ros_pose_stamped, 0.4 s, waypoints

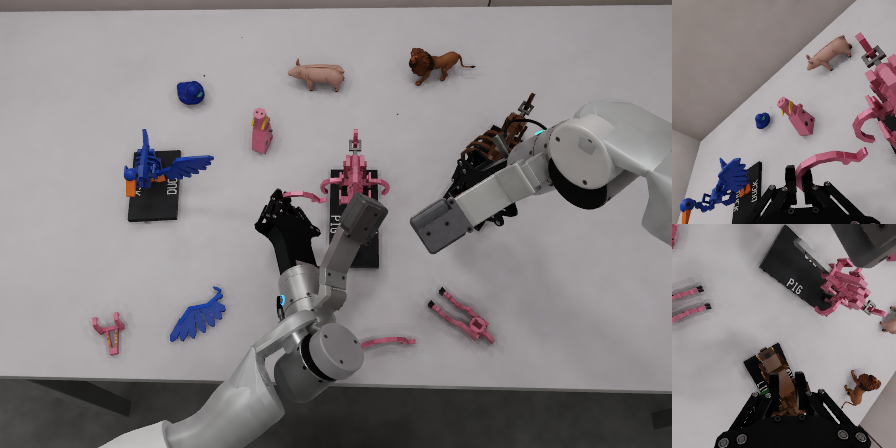R 488 -165 176, 25 27 -93, 77 53 36, 15. L 535 69 97, 94 21 -27, -2 -76 -65, 6. Camera 156 -5 848, 41 0 -91, -3 -100 -1
right_pose: {position: {x: 0.4876, y: -0.1652, z: 0.1758}, orientation: {x: 0.451, y: 0.872, z: 0.182, w: 0.051}}
right_gripper: {position: 0.0149}
left_pose: {position: {x: 0.5347, y: 0.0688, z: 0.0967}, orientation: {x: -0.771, y: 0.207, z: -0.532, w: 0.282}}
left_gripper: {position: 0.0058}

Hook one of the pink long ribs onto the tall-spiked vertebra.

right_gripper: {position: 0.0147}
left_pose: {position: {x: 0.5358, y: 0.0557, z: 0.0965}, orientation: {x: -0.773, y: 0.206, z: -0.531, w: 0.282}}
left_gripper: {position: 0.0000}
